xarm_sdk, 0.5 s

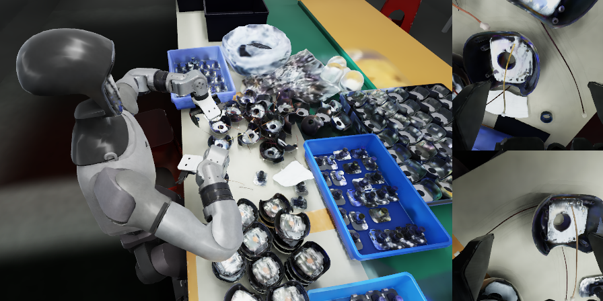R 187 -26 76, -7 22 -97, 61 78 14, 81. L 261 238 76, 15 -3 -99, -98 -15 -14, 81. Camera 105 -407 697, 21 61 -77, 94 -33 0
right.set_servo_cartesian([186.6, -26.0, 75.8, 171.9, -10.7, 143.8])
right.set_gripper_position(850)
left.set_servo_cartesian([261.0, 237.6, 76.4, -171.7, -2.8, -81.8])
left.set_gripper_position(850)

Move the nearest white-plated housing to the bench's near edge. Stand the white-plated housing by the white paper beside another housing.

right.set_servo_cartesian([188.5, -24.9, 66.1, 171.6, -10.3, 142.7])
right.set_gripper_position(552)
left.set_servo_cartesian([262.4, 237.2, 64.5, -172.1, -2.9, -81.6])
left.set_gripper_position(551)
